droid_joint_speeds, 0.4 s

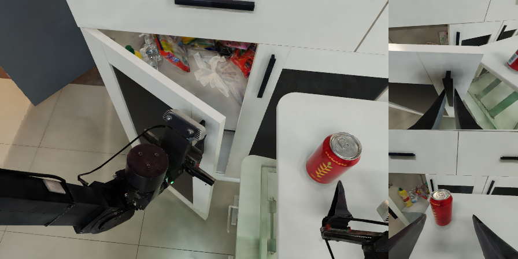R joints 1 3 0 -2 -1 -1, 248 -302 403, 99 1 -14, 2 -100 1, 88. L joints -49 109 41 50 -17 -3, 353 -17 333, 81 -48 -34, -52 -85 -2, 13. Camera 76 -38 863, 48 6 -87, 11 -99 0

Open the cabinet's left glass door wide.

[0.01, 0.13, 0.08, -0.04, 0.00, 0.00, 0.00, 0.15, -0.36, -0.53, 0.17, 0.45, 0.15, 1.00]
